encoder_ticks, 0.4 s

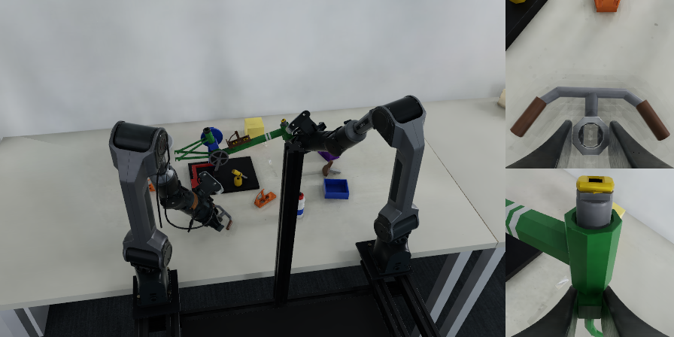R joints 20 98 -39 -15 -23 -5, 399 -131 129, 76 36 -53, 55 -80 25, 16. L joints -24 91 -15 58 -24 -23, 203 130 39, 32 -49 -81, -86 -51 -3, 26. Camera -688 184 1000, 74 -13 -66, -16 -99 2
2275,3162,1605,1877,1791,1986,16,1774,3087,1880,2703,1779,1783,26

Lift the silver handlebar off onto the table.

2275,3162,1605,1877,1791,1986,0,1781,3132,1897,2642,1748,1858,0
